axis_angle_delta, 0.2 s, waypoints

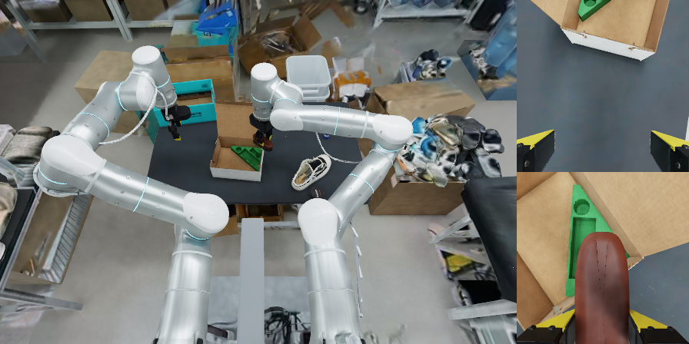R 737 -27 191, 0 0 -100, 75 -67 0, 43. L 739 392 270, 0 0 -100, -99 -12 0, 85. Camera -117 -18 1266, 53 2 -85, 0 -100 -2

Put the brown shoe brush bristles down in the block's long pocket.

right position: -0.1 1.5 -0.3; rotation: 0.05 -0.68 -0.73 0.7; gripper: 0.0
left position: 0.0 0.0 0.0; rotation: -0.73 0.16 0.66 0.1; gripper: 8.5
